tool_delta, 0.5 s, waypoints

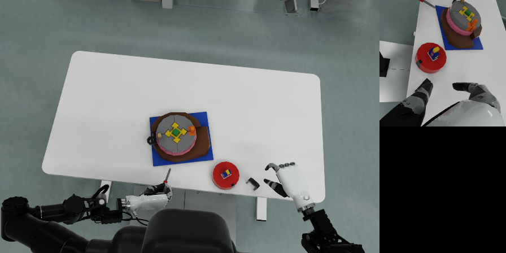R 279 1046 208, -62 71 33, 9 -35 93, 28, tips 13 126 188, 16 174 205, -4 127 155, -24 136 149, -45 144 144. L -77 1168 184, 32 79 53, 94 -21 -26, 13, tips 16 112 199, 12 161 213, 23 124 157, 41 135 149, 59 146 140. Camera 1223, 2 94 34, 100 -2 0

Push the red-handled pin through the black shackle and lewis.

R500500500500500500505t500501500i500499500l500500500 L514632515436492532487l500500500
